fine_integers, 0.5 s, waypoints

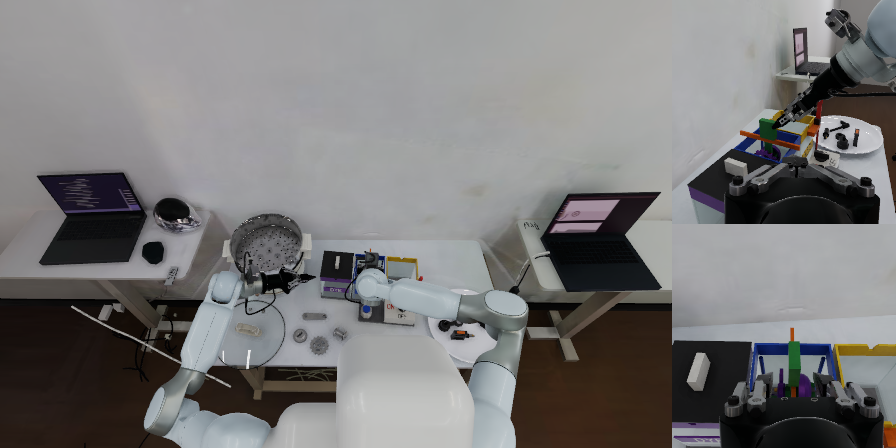R 639 -76 238, 70 -6 -71, -9 -100 0, 47. L 548 128 304, 31 -89 -34, -94 -33 0, 0. Camera -68 36 1339, 64 1 -77, 1 -100 -1
63938,-7614,23772,28709,-1289,11788,4708,54764,12815,30437,17450,-12374,12295,0

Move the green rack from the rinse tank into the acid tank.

66903,-7991,21080,28734,-1302,11785,4558,54761,12826,30440,17460,-12357,12314,0
